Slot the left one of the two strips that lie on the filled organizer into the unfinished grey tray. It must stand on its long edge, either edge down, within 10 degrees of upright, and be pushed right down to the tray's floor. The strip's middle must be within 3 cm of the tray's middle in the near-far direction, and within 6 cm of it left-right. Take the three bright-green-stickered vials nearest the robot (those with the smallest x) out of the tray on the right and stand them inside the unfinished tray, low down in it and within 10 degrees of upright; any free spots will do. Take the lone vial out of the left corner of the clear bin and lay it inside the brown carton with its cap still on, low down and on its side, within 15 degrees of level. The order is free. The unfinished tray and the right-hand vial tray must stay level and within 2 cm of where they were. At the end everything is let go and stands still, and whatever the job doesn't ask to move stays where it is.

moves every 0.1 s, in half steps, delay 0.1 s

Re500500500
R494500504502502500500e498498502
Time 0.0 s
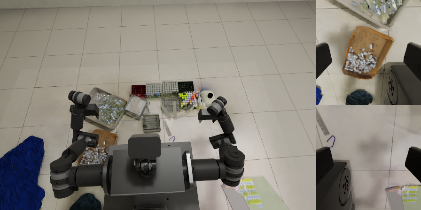C563 R586792366498600502600502504086e611765326 L384793372500600499600500506086e383763325

R488500507502506500500e496498504
R484500509502508500500e496496506
R481502511502510498500e496494508
R477502515504512498500e494494508
R471502519506516498500e492494510
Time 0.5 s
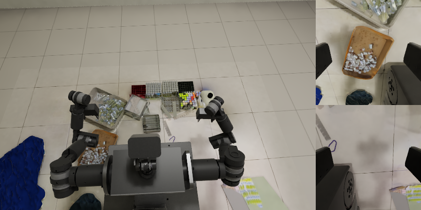C563 R583793368500600504600500497086e610764327 L384793372501600500600500506086e383763325

R469504521506518498500e491492512
R465506522506518498500e489490512
R463506524508520498500e489490514
R459506524510522498500e487488513
R457508524510524498500e485488515
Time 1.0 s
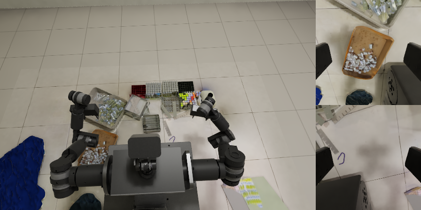C563 R575795374503599511598499478086e608762330 L384793372501600500600500506086e383763325

R455510526510526498500e485486515
R453510526512526501500e485486515
R451512526514526501500e483486515
R451514524514528501500e481486515
R449516524514528503500e481484517
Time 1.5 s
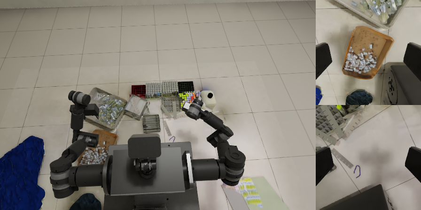C563 R563798381508598520588502453086e604758334 L384793372501600500600500506086e383763325

R449518524514526505500e481484515
R451518522516528505500e479484515
R451520520516528505500e479484515
R451522520516526507500e477482515
R451524520516528507500e477482515
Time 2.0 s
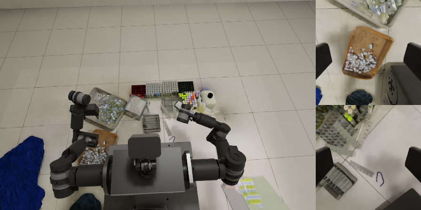C563 R550804387512594531572514432086e599754338 L384793372501600500600500506086e383763325

R453526518518528509500e477482513
R455526516518526511500e479484511
R461528514516524511500e479484511
R463528514516524511500e477484511
R465528514516524511500e477484511
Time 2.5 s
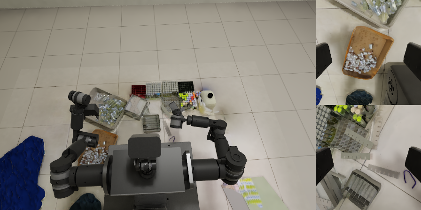C563 R539812392513589543550531419086e593750341 L384793372501600500600500506086e383763325

R467528512515522513500e480486509
R471528511515520513500e482488507
R475530511513518513500e482488507
R477530511513518515500e482486507
R481528511511518515500e482488507
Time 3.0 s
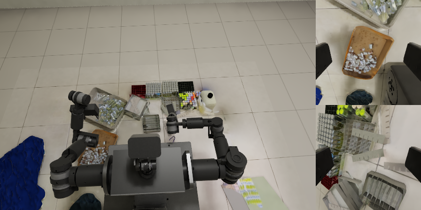C563 R532820396513584552527548417086e588746344 L384793372501600500600500506086e383763325

R483526511511516513500e482488505
R486526509511516513500e482490505
R490526508509514512500e484490505
R492522508507512512500e488490503
R494522508507512512500e488492503
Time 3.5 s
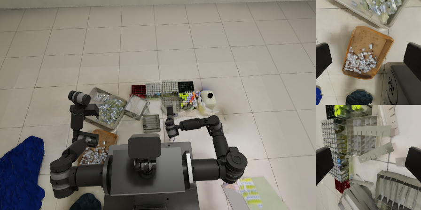C563 R529827399511580559508559419086e583743345 L384793372501600500600500506086e383763325

R496520508508510510500e488492503
R498518506506510508500e488492503
R498516504504508508500e490494502
R498512504504506508500e494494502
R500510504504506508500e494496502
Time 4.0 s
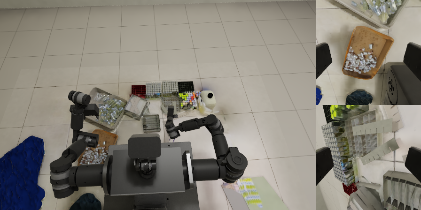C563 R528833401510577563495563423086e580742346 L384793372501600500600500506086e383763325

R498508504502504506500e494496502
R498506502502504504500e494498500
R500504500e496500500
Re498500500
hold
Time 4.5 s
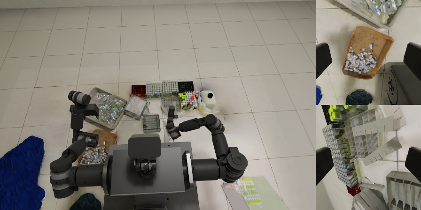C563 R528834402509576564490565424086e579741346 L384793372501600500600500506086e383763325

R496500498
hold
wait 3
R498512500498496500494
R498526498496494500494
R498546498494490500484
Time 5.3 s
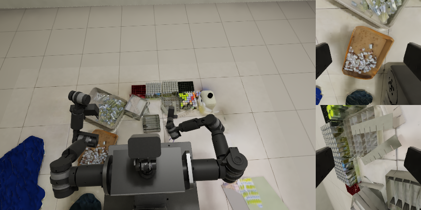C563 R527836401508577563490564424083e579742346 L384793372501600500600500506086e383763325

R498532498496492500485e515538485
R500510498500498500494e515530487
hold
hold
hold
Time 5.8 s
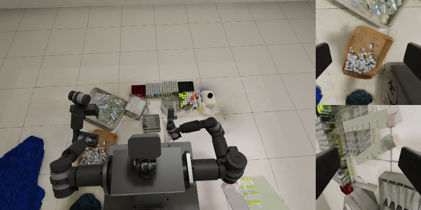C563 R527841401505578562494562422069e581747344 L384793372501600500600500506086e383763325

hold
R500506504496494500484
R498510508494488500484
R500522508494486500500e523522489
R500532506492484500500e525534483
R502546496494492502500
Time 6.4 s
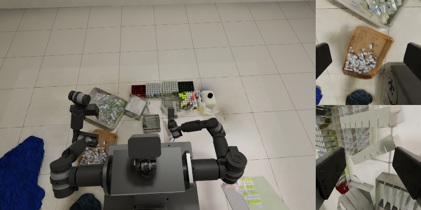C563 R527844403500581559502559420055e583749343 L384793372501600500600500506086e383763325

R502552492
R501548488500500500494
R498534490500500500494e495536476
R498518494e501526482
R500504498
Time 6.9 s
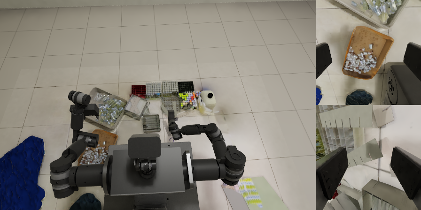C563 R528855401499581558503558419050e583757338 L384793372501600500600500506086e383763325

hold
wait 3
R496508506
R493516514
R493520518
R497526518
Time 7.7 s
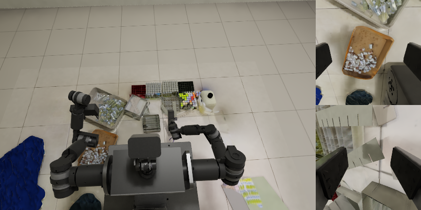C563 R527857403499581558502558419050e581758337 L384793372501600500600500506086e383763325

R497526514
R497522512
R498512506500498500486
R498504498500498500486
R500504494500500500483e502512490
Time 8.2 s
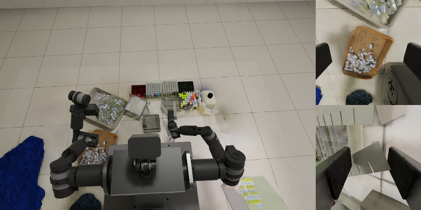C563 R527862407499581558503558419040e576760334 L384793372501600500600500506086e383763325

R500506494500500500486e503514488
R500506492500500500482
R500502494500500500486
R500500494500500500482
R500498496500500500485
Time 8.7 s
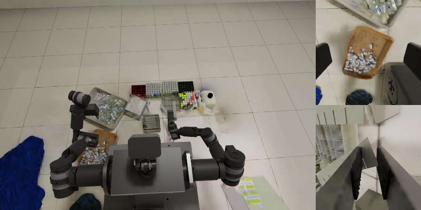C563 R527863405498581558504558419008e577762333 L384793372501600500600500506086e383763325

R500496498
R500494502
hold
hold
hold
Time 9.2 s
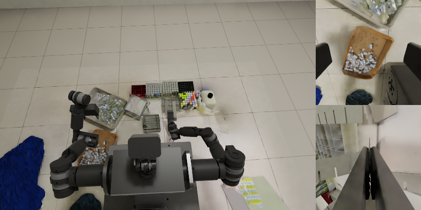C563 R526863404498581558503558419000e578762333 L384793372501600500600500506086e383763325

hold
R500490500
R500478498
R502460500
R502446502
